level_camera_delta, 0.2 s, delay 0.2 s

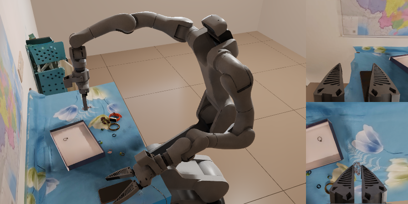R -388 993 1404, 0 100 0, -24 0 97, 27. L -164 964 785, -87 38 -31, -33 0 94, 119. Base. Camera 1060, 0 56 83, 100 0 0

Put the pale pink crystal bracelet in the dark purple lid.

R499498496500499500494 L500500500500500500500 B500500500
